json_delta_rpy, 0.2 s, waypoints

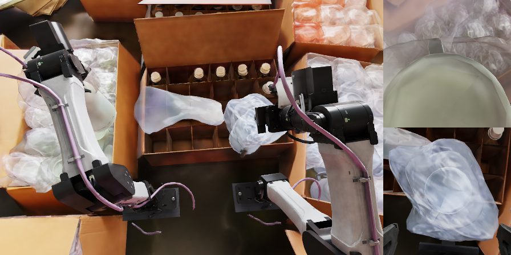R 197 -193 560, 42 4 -91, 8 -100 -1, 89. L 336 407 582, 32 58 -75, 87 -50 -1, 87. Camera -15 48 1099, 34 -2 -94, -7 -100 -1

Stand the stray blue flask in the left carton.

{"right": {"position": {"x": -2.9, "y": -2.5, "z": 1.1}, "rotation": {"roll": -0.5, "pitch": -0.5, "yaw": -2.1}}, "left": {"position": {"x": -15.6, "y": 89.5, "z": 8.6}, "rotation": {"roll": 3.1, "pitch": -2.2, "yaw": 17.9}, "grip": 0.52}}
